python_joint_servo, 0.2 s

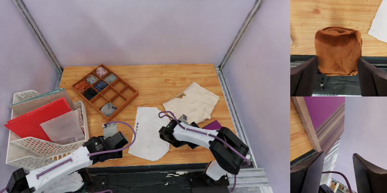R joints 49 94 52 -84 51 43, 172 -292 124, 34 -79 -50, 21 -46 86, 50. L joints -57 61 44 -58 -22 -53, 132 169 104, 43 0 -90, 0 -100 -1, 58. Camera -90 32 979, 52 -4 -85, -4 -100 2
right.servo_j([0.849, 1.647, 0.911, -1.473, 0.890, 0.746])
right.gripper.move(0.050)
left.servo_j([-0.990, 1.072, 0.773, -1.017, -0.378, -0.932])
left.gripper.move(0.058)

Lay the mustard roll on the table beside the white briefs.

left.servo_j([-1.026, 1.093, 0.610, -0.874, -0.413, -0.975])
left.gripper.move(0.048)
